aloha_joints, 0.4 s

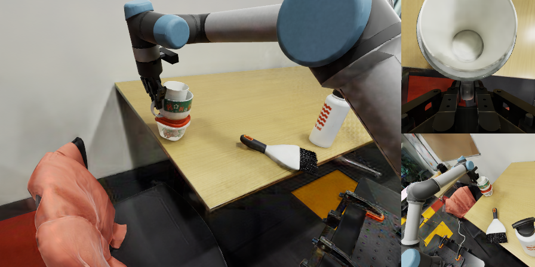R joints -185 -35 50 -101 -101 97, 815 19 151, -9 -19 -98, -98 21 4, 16. Camera 254 526 530, 49 -68 -54, -75 -64 13
[-3.224, -0.606, 0.867, -1.760, -1.770, 1.699, 0.19]

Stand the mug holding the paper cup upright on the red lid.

[-3.223, -0.594, 0.860, -1.752, -1.773, 1.707, 0.45]
